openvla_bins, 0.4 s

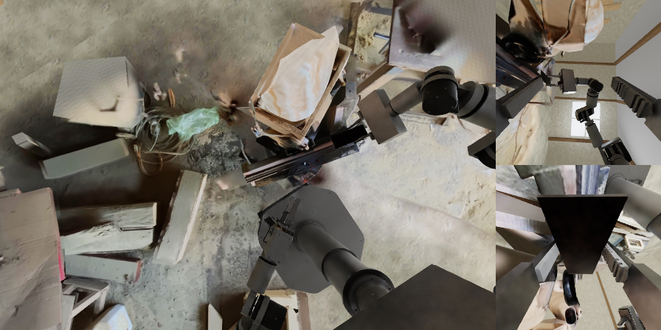R 357 -103 895, -37 37 85, 35 90 -24, 45. L 125 101 720, 42 -90 7, -2 -9 -100, 78. Camera 2029, 0 -4 -100

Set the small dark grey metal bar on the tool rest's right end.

139 116 134 129 127 131 0 128 128 128 128 128 128 255
